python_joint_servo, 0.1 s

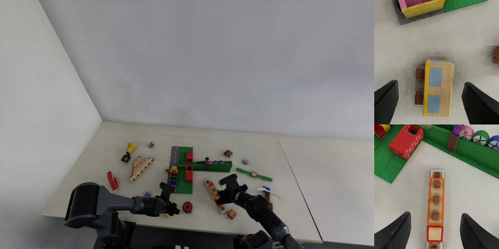R joints 28 51 -25 4 32 -7, 196 -183 167, 50 29 -81, 51 -86 1, 50. L joints -69 89 -28 28 25 -81, 129 93 54, 25 -8 -96, -28 -96 0, 66. Camera -93 -7 906, 69 4 -72, 10 -99 3
right.servo_j([0.486, 0.894, -0.438, 0.078, 0.564, -0.130])
right.gripper.move(0.050)
left.servo_j([-1.205, 1.547, -0.489, 0.483, 0.440, -1.422])
left.gripper.move(0.066)

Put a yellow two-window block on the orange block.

right.gripper.move(0.051)
left.servo_j([-1.205, 1.547, -0.489, 0.485, 0.439, -1.423])
